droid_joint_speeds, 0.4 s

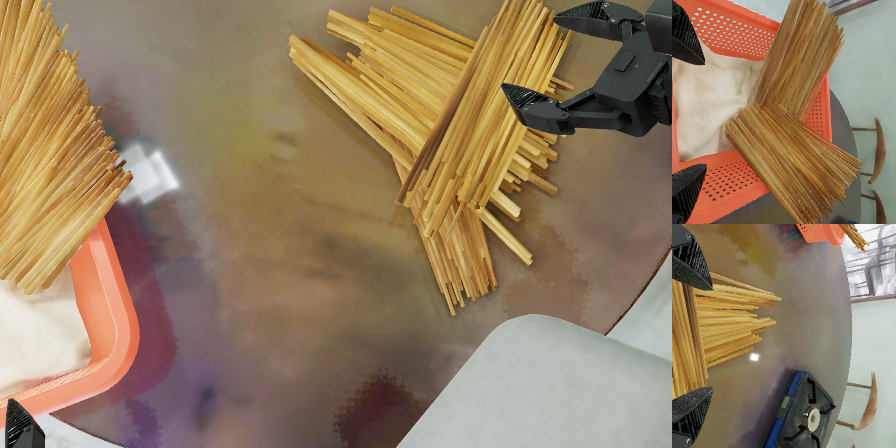R joints 18 -9 -28 -152 16 69 61, 381 -327 200, 77 26 -58, 32 -95 0, 92. L joints 20 11 30 -155 -14 75 -56, 373 345 203, 79 -20 -59, -26 -97 -2, 92. Camera 192 33 989, 17 -11 -98, -54 -84 0

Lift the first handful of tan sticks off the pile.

[0.17, -0.57, 0.03, 0.29, -0.18, -0.50, -0.05, 0.00, 0.00, 0.00, 0.00, 0.00, 0.00, 0.00, 0.00, 0.00]
